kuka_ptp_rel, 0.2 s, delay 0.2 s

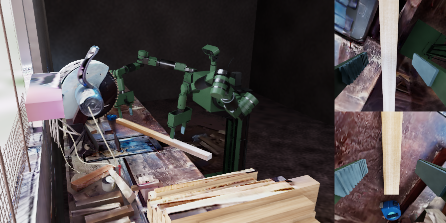R joints 14 73 -13 -63 116 85 -73, 625 -191 79, -9 18 -98, 89 45 0, 84. L joints -46 59 28 -133 -116 57 -24, 411 221 79, 7 -13 -99, -89 -46 0, 86. Torso joints 566. Base. Head 0 28. Camera 988 1671 787, -31 -89 -34, -94 33 0

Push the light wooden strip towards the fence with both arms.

R: PTP_REL {A1 -0.29, A2 0.02, A3 0.09, A4 -0.09, A5 -0.19, A6 -0.16, A7 -0.01}
R: GRIP(84.5)
L: PTP_REL {A1 0.54, A2 0.00, A3 0.14, A4 -0.05, A5 1.22, A6 -0.47, A7 -0.58}
